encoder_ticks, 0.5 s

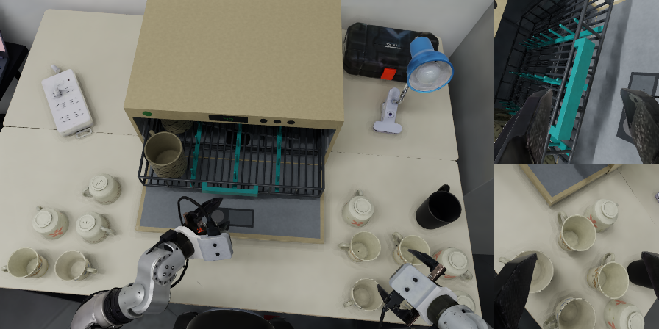R joints 30 -66 -64 -33 26 38 70, 214 -286 196, 62 34 -71, 73 -59 35, 82. L joints -34 42 -26 -50 21 57 -44, 310 47 167, 70 -57 -43, -65 -25 -72, 52. Camera 78 -20 958, 40 3 -92, 7 -100 0
2384,1300,1322,1672,2348,2475,2849,82,1660,2528,1747,1483,2289,2702,1548,52

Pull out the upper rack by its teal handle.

2384,1300,1322,1672,2348,2475,2849,82,1535,2503,1927,1691,2082,2708,1322,52
